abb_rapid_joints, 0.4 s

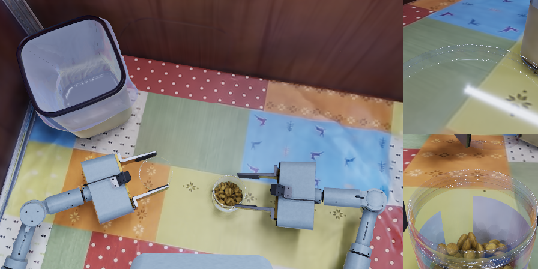R joints 139 -96 -70 -83 67 104 -93, 379 -96 123, 8 97 -24, 100 -9 0, 69. L joints -116 -85 104 -112 -71 56 72, 429 118 95, 37 -90 -22, -92 -38 1, 85. Camera 202 -1 1206, 28 1 -96, 2 -100 0
T_ROB_R: MoveAbsJ [139.4,-96.0,-69.9,-83.3,66.8,103.5,-93.3], vmax, fine, tool0;
T_ROB_R: g_MoveTo 68.5;
T_ROB_L: MoveAbsJ [-116.0,-84.8,104.0,-112.3,-70.6,56.1,71.6], vmax, fine, tool0;
T_ROB_L: g_MoveTo 85.2;

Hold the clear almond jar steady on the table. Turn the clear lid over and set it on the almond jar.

T_ROB_R: MoveAbsJ [139.1,-95.3,-69.6,-80.7,67.0,103.0,-96.1], vmax, fine, tool0;
T_ROB_R: g_MoveTo 88.0;
T_ROB_L: g_MoveTo 79.3;
